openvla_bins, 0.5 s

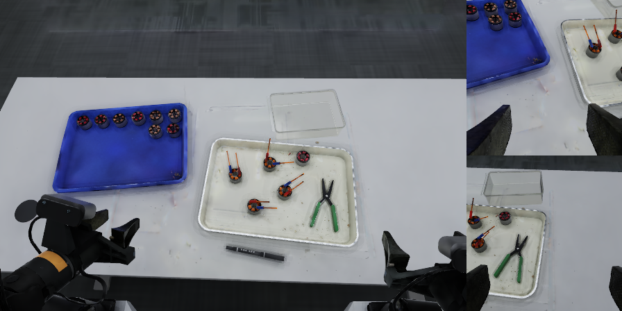R 291 131 463, 5 -46 89, 100 -1 -6, 100. L -210 119 551, 32 -29 90, 94 19 -27, 61. Camera 718, -3 -49 -87

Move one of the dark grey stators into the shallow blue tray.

128 128 128 128 128 128 255 166 115 157 121 145 146 155
